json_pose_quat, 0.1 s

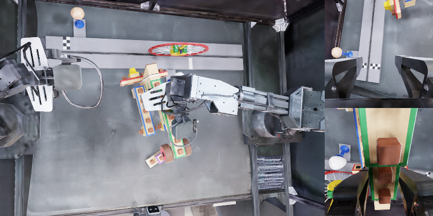R 77 21 202, 1 5 -100, -25 97 5, 31. L 131 270 248, 30 -50 -81, -95 -12 -28, 50. Camera -4 197 870, 7 -27 -96, -2 -96 27
{"right": {"position": [0.077, 0.021, 0.202], "rotation": [0.008, -0.126, 0.992, 0.027], "gripper": 0.031}, "left": {"position": [0.131, 0.270, 0.248], "rotation": [0.080, 0.686, -0.660, 0.297], "gripper": 0.050}}

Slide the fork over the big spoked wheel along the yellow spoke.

{"right": {"position": [0.088, 0.014, 0.272], "rotation": [0.029, -0.113, 0.988, 0.099], "gripper": 0.000}, "left": {"rotation": [0.080, 0.685, -0.660, 0.297]}}
